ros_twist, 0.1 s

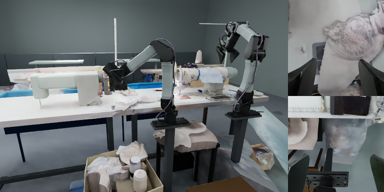R 274 -293 317, 49 0 -87, 3 -100 1, 86. L 314 494 140, 91 -12 -40, -12 -99 4, 59. Camera -827 626 438, 92 -25 -29, -26 -97 0

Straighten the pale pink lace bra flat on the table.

right_twist: {linear: {x: 0.000, y: 0.000, z: 0.000}, angular: {x: 0.00, y: 0.00, z: 0.00}}
right_gripper: {position: 0.087}
left_twist: {linear: {x: -0.002, y: 0.065, z: -0.113}, angular: {x: 0.00, y: -0.03, z: -0.05}}
left_gripper: {position: 0.056}
